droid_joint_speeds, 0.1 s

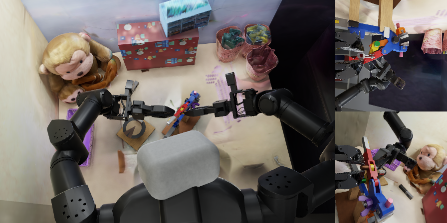R joints -49 -64 68 -100 -101 37 27, 393 -89 202, 11 91 -41, 45 -41 -79, 13. L joints -59 25 -77 -46 97 65 -63, 404 -26 197, -18 -98 0, 2 -1 100, 17. Camera 6 15 1266, 35 -2 -93, -10 -99 -2

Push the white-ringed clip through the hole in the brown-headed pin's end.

[0.00, 0.00, 0.00, 0.00, 0.00, 0.00, 0.00, 1.00, -0.01, -0.02, -0.01, 0.04, -0.01, 0.00, -0.02, 1.00]
